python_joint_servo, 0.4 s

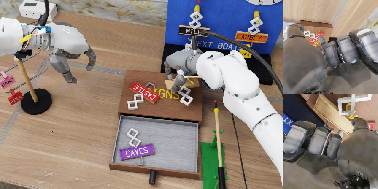R joints -4 -19 -56 -68 -47 -1 38, 674 16 100, 2 -1 -100, -94 -33 -2, 30, tips -44 -140 233, -42 -182 235, -15 -140 134, 6 -140 130, 26 -146 123. L joints 21 70 32 -97 23 -28 -31, 568 262 210, 2 1 -100, 91 -42 1, 43, tips -45 145 226, -44 198 227, -16 156 126, 5 157 121, 24 162 112. Camera 36 -18 883, 59 12 -80, 20 -98 0
right.servo_j([-0.077, -0.337, -0.973, -1.179, -0.815, -0.009, 0.656])
right.gripper.move(0.030)
right.move_thumb(-0.044, -0.140, 0.233)
right.move_index(-0.042, -0.182, 0.235)
right.move_middle(-0.015, -0.140, 0.134)
right.move_ring(0.006, -0.140, 0.130)
right.move_little(0.026, -0.146, 0.123)
left.servo_j([0.371, 1.225, 0.565, -1.689, 0.404, -0.495, -0.544])
left.gripper.move(0.043)
left.move_thumb(-0.045, 0.145, 0.226)
left.move_index(-0.044, 0.198, 0.227)
left.move_middle(-0.016, 0.156, 0.126)
left.move_ring(0.005, 0.157, 0.121)
left.move_little(0.024, 0.162, 0.112)

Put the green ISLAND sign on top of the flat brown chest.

right.servo_j([-0.086, -0.320, -0.988, -1.120, -0.823, 0.007, 0.604])
right.gripper.move(0.018)
right.move_thumb(-0.044, -0.140, 0.234)
left.gripper.move(0.045)
